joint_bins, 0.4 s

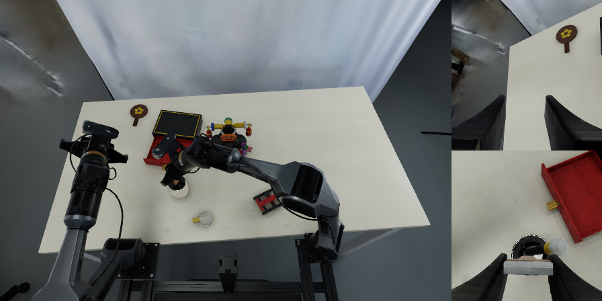R joints 65 112 -98 -1 49 11, 232 157 209, 26 46 -85, 81 -59 -7, 33. L joints -2 50 -46 33 42 -1, 269 361 322, 80 34 -50, 0 -83 -56, 31. Camera -161 4 934, 53 -2 -85, -5 -100 -1

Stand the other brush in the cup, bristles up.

130 129 128 126 129 121 54 128 128 128 128 128 128 80
